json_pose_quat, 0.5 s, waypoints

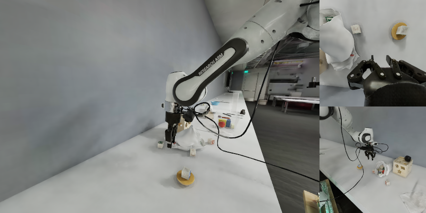R 580 121 97, 2 3 -100, -44 90 1, 50. Camera 222 522 391, 73 -65 -19, -66 -75 2
{"arm": {"position": [0.580, 0.121, 0.097], "rotation": [0.014, -0.227, 0.974, 0.011], "gripper": 0.050}}

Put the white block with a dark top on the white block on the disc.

{"arm": {"position": [0.711, 0.072, 0.072], "rotation": [0.002, -0.295, 0.956, 0.000]}}
